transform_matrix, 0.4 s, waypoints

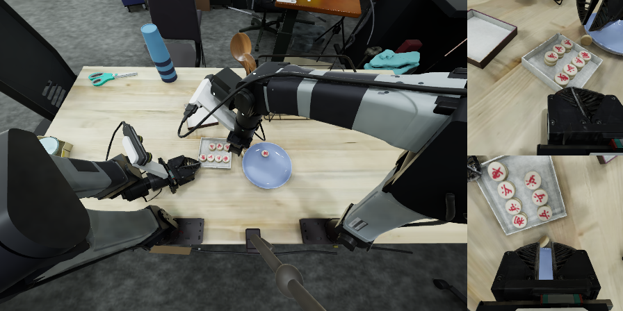R 263 45 63, 7 12 -99, 94 -34 2, 18. L 206 180 31, 52 -77 -37, -79 -60 14, 0. Camera 21 65 525, 40 -1 -92, 0 -100 2
right matrix: 0.338 0.938 0.070 0.263 0.931 -0.345 0.120 0.045 0.137 0.025 -0.990 0.063; gripper: 0.018
left matrix: 0.325 -0.790 0.520 0.206 -0.220 -0.598 -0.771 0.180 0.920 0.136 -0.368 0.031; gripper: 0.000

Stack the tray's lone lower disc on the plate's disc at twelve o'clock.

right matrix: 0.785 0.614 0.085 0.266 0.609 -0.789 0.079 0.034 0.115 -0.010 -0.993 0.051; gripper: 0.017
left matrix: 0.334 -0.794 0.508 0.204 -0.241 -0.593 -0.768 0.182 0.911 0.134 -0.390 0.026
